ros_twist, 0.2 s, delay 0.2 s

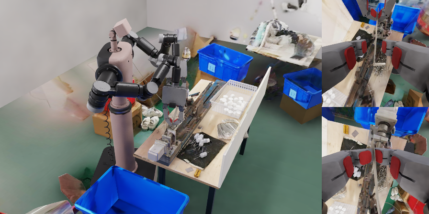R 381 -197 228, -4 -20 -98, -98 18 0, 0. L 399 -18 306, 8 -56 -82, -99 4 -13, 53. Camera 457 -1623 1346, -8 82 -56, 99 10 0

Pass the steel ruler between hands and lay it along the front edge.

right_twist: {linear: {x: 0.009, y: -0.002, z: 0.002}, angular: {x: -0.01, y: -0.02, z: 0.03}}
right_gripper: {position: 0.000}
left_twist: {linear: {x: 0.000, y: -0.005, z: 0.002}, angular: {x: -0.04, y: -0.02, z: -0.04}}
left_gripper: {position: 0.050}
